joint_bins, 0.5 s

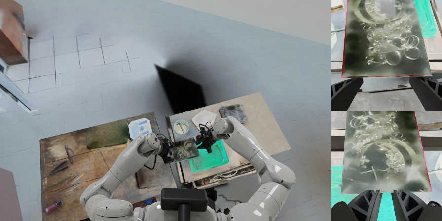R joints -35 -44 17 -80 10 10 70, 415 -131 79, -12 46 -88, 97 25 0, 12. L joints 72 -61 -53 -105 19 53 -66, 366 22 73, 12 -48 -87, -96 -26 1, 79. Camera -2 55 1241, 48 1 -88, 5 -100 2

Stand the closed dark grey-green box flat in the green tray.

134 139 120 133 136 114 129 33 125 109 132 135 147 134 122 222
